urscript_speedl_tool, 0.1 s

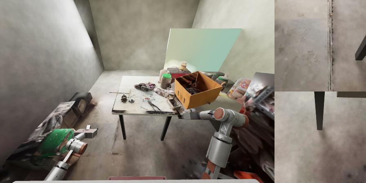R 401 601 461, 1 82 58, 100 0 -1, 84. L -426 816 489, -1 66 75, 100 3 0, 84. Base. Camera 801, 0 61 80, 100 0 0

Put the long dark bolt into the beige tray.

speedl(in_tool([0.000, 0.000, 0.000, 0.00, 0.00, 0.00]), a=5) # right
rq_move(0) # right
speedl(in_tool([0.000, 0.000, 0.000, 0.00, 0.00, 0.00]), a=5) # left
rq_move(0) # left
set_base([0.041, 0.026, 0.01])
